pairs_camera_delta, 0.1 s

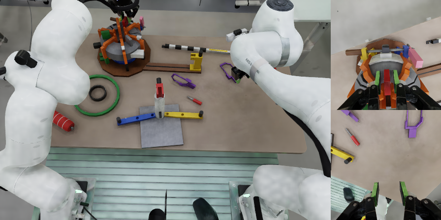R 289 -122 983, -1 44 90, 87 -44 23, 40. L -173 -402 1158, 1 38 93, 96 27 -12, 27. Camera 1036, 1 -44 -90

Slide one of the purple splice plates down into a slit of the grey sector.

R: position x=+5 y=-22 z=+49 rotation rx=+0.7 ry=+0.1 rz=+0.0 grip=+16 | L: position x=+0 y=-7 z=-16 grip=+1
